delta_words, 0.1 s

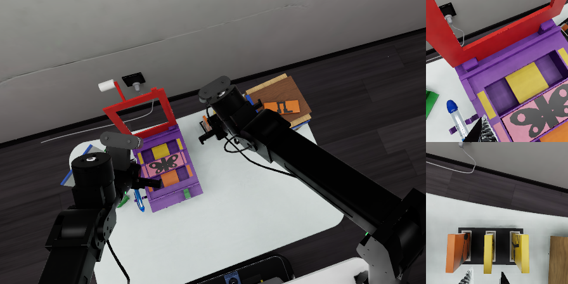R 30 680 226, -26 87 42, 85 0 53, 21. L -181 642 100, 9 82 56, 99 0 -16, 0. Camera 807, 1 97 23, 100 -1 0

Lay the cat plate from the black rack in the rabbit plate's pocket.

R left 6 down 23 away 9 cw 1 open 1 L right 0
